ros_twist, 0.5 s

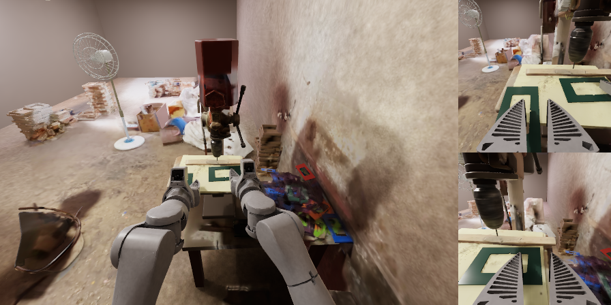R 648 -21 31, 93 9 -34, 9 -100 -1, 52. L 572 174 34, 89 7 -45, 7 -100 -2, 42. Base. Camera 45 25 511, 84 0 -54, 0 -100 0

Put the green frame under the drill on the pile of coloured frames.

right_twist: {linear: {x: 0.001, y: 0.001, z: -0.008}, angular: {x: 0.02, y: -0.01, z: 0.00}}
right_gripper: {position: 0.052}
left_twist: {linear: {x: 0.000, y: 0.000, z: 0.000}, angular: {x: 0.00, y: 0.00, z: 0.00}}
left_gripper: {position: 0.042}
cmd_vel: {linear: {x: 0.000, y: 0.000}, angular: {z: 0.000}}
